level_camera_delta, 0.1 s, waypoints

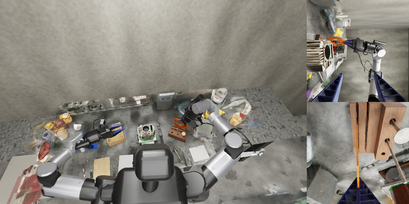R 205 982 594, -26 95 18, -42 6 -90, 2. L -225 881 485, 91 0 42, 0 -100 0, 56. Camera 1155, -1 78 62, 100 1 0

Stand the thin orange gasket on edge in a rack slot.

R501502498499500500498 L500500500500500500500
